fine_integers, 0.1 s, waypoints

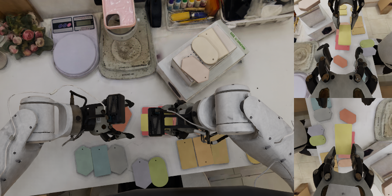R 281 -55 119, 0 54 -84, 100 -2 -1, 49. L 287 49 143, 1 -84 -54, -100 -2 0, 75. Camera 208 5 903, 18 -1 -98, -5 -100 0
28059,-5477,11857,-19123,-18797,-5578,4910,28681,4922,14321,16346,-16036,8890,7462

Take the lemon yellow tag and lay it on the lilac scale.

28539,-5530,11960,-19049,-18983,-5558,576,28529,4540,14184,16245,-16112,8831,7402
